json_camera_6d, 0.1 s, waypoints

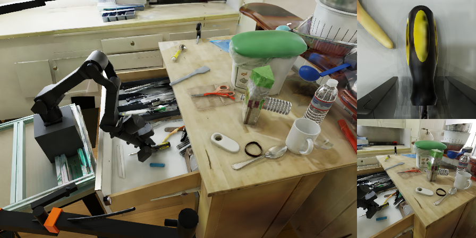R -111 127 994, 66 42 62, 25 66 -71, 38. Camera 587, -1 -74 -68
{"arm": {"position": [-0.111, 0.127, 0.994], "rotation": [0.709, -0.625, -0.327, 0.250, 0.656, -0.712], "gripper": 0.038}}

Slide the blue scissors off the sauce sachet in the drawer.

{"arm": {"position": [-0.113, 0.106, 0.977], "rotation": [0.702, -0.633, -0.325, 0.257, 0.651, -0.714], "gripper": 0.038}}
